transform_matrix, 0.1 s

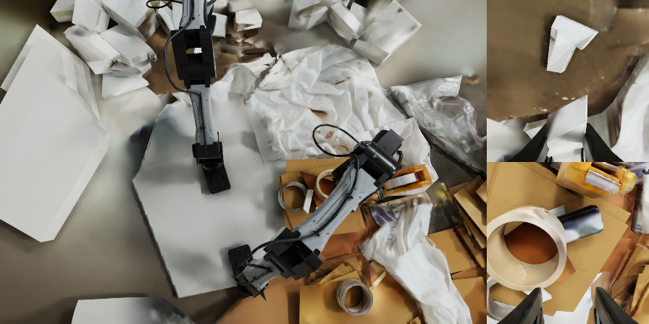R 332 -35 223, 10 -12 -99, 33 -93 15, 36. L 77 567 139, -11 -12 -99, 89 -45 -4, 22. Camera 20 -84 1113, 7 22 -97, 95 -30 0
right matrix: 0.940 0.327 0.096 0.332 0.337 -0.933 -0.123 -0.035 0.050 0.148 -0.988 0.223; gripper: 0.036
left matrix: 0.439 0.892 -0.106 0.077 0.885 -0.450 -0.119 0.567 -0.154 -0.041 -0.987 0.139; gripper: 0.022

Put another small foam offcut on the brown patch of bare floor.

right matrix: 0.941 0.325 0.097 0.332 0.335 -0.934 -0.125 -0.035 0.050 0.150 -0.987 0.223; gripper: 0.035
left matrix: 0.206 0.978 -0.040 0.033 0.965 -0.210 -0.156 0.614 -0.161 -0.006 -0.987 0.117; gripper: 0.016
